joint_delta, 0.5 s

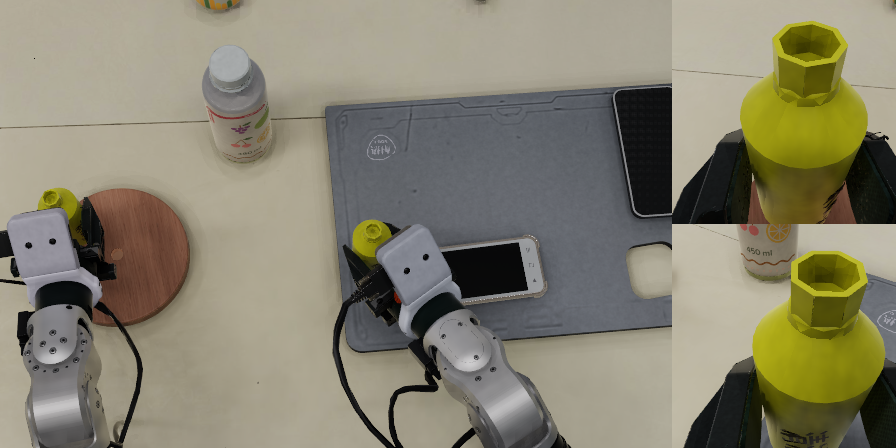R joints -24 -14 16 -23 16 52 5, 342 -12 88, 76 54 -36, 58 -81 1, 36. L joints -21 22 19 -12 -17 50 -2, 376 276 91, 92 16 -37, 17 -99 -1, 36. Camera 68 21 962, 32 0 -95, -1 -100 0

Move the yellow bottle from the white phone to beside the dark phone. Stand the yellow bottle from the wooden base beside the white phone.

R501500494497507499502464 L499498505495497501505464
